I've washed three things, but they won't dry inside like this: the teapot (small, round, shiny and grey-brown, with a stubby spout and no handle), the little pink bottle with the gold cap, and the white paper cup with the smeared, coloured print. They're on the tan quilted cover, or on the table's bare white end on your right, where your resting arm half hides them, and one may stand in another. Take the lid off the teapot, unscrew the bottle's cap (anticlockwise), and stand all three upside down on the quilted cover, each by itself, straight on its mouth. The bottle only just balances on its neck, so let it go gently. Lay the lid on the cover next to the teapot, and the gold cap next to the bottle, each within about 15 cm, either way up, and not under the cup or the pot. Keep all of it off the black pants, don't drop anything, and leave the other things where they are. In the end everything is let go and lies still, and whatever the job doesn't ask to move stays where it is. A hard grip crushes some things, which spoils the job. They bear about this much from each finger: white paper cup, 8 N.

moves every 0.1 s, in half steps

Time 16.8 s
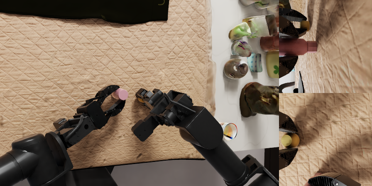C612 R587717219501600500433500574033e640629155 L563706225578548541454500589038e447626177

hold
R500500500500500500520 L500500500500500498520
R500500500500500500520 L500500500500500498520
R500496500500500500517 L500502500500500500517
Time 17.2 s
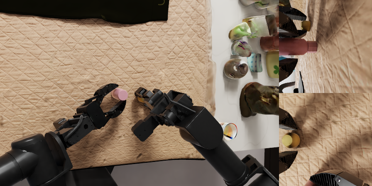C612 R587717219501600500433500574048e640629155 L563706225578547541454500589053e447626177

R500492500500500500507 L500502500500500500507
R500458500
R500430500 Le497498515
R506400507 L495494497e492492516
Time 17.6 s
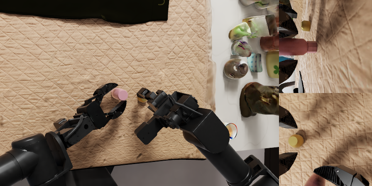C612 R587707218501600499432501574051e643628155 L563706225578547541453500588056e446625177

R512386507 L486490493
R545410518 L467472483
R576442525 L453458474
R614470531e595422521 L438446461
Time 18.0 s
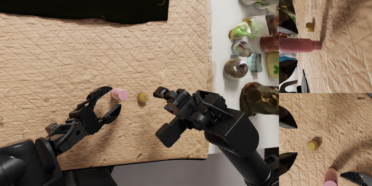C612 R597693221499600499432500574051e653620156 L555700222578547541454499589056e439619177

R628484536e598406522 L430438457
R640492537 L447452465
R640494535 L465468475
R640494535 L487484487
